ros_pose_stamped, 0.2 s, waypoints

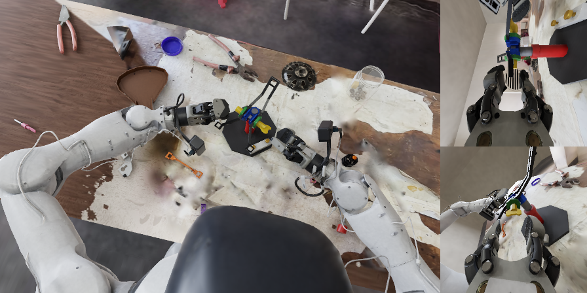R 462 -73 149, 44 90 1, 70 -33 -63, 51. L 507 89 152, 34 -94 2, 3 -2 -100, 28. Camera 159 27 868, 31 7 -95, 22 -98 0
right_pose: {position: {x: 0.4619, y: -0.0732, z: 0.1493}, orientation: {x: -0.687, y: -0.151, z: -0.440, w: 0.558}}
right_gripper: {position: 0.0514}
left_pose: {position: {x: 0.5073, y: 0.0885, z: 0.1516}, orientation: {x: -0.113, y: 0.689, z: -0.704, w: 0.130}}
left_gripper: {position: 0.0280}

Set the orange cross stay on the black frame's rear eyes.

right_pose: {position: {x: 0.4619, y: -0.0732, z: 0.1493}, orientation: {x: -0.686, y: -0.151, z: -0.440, w: 0.559}}
right_gripper: {position: 0.0524}
left_pose: {position: {x: 0.5043, y: 0.0939, z: 0.1504}, orientation: {x: -0.113, y: 0.688, z: -0.705, w: 0.128}}
left_gripper: {position: 0.0290}
